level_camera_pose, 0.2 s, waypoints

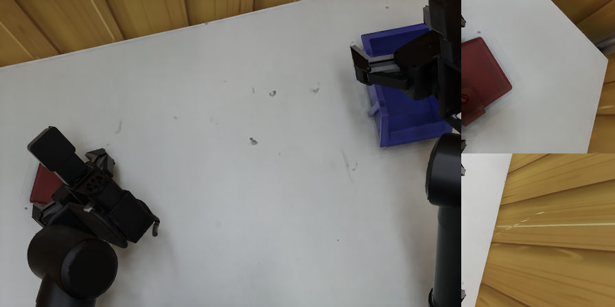R 207 732 309, -40 59 70, 87 1 49, 107. L -275 934 129, -58 77 28, 63 21 75, 107. Camera 954, 0 98 19, 100 0 0
R552683327460559570587501549107 L431734282442577528563521575107

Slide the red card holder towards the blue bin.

L431734276439573530562521575107
